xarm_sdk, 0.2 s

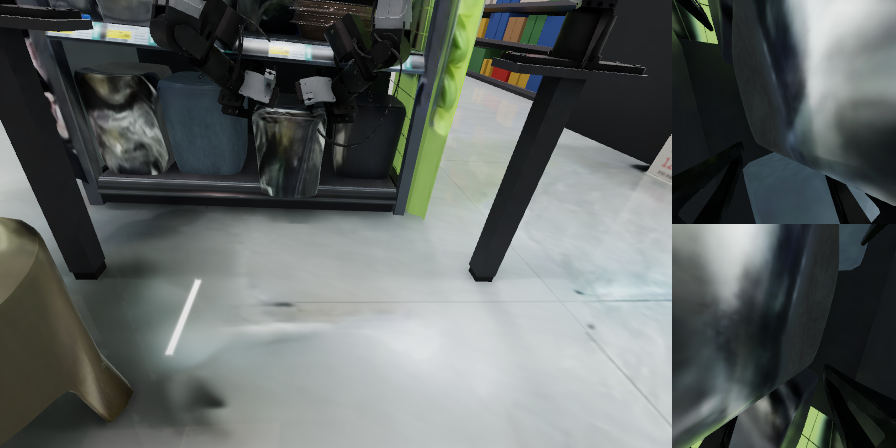R 311 -52 196, 73 36 -58, 51 27 81, 82. L 314 111 197, 70 -44 -57, -50 26 -82, 82. Camera -525 4 385, 84 -12 -53, -8 -99 9
right.set_servo_cartesian([311.1, -52.1, 195.5, 125.4, 0.7, 116.6])
right.set_gripper_position(707)
left.set_servo_cartesian([314.1, 110.8, 196.9, -124.4, -2.2, -120.5])
left.set_gripper_position(713)

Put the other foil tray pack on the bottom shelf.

right.set_servo_cartesian([307.6, -52.7, 192.2, 126.3, 0.6, 117.4])
right.set_gripper_position(698)
left.set_servo_cartesian([310.4, 111.3, 194.0, -124.9, -2.5, -121.0])
left.set_gripper_position(706)
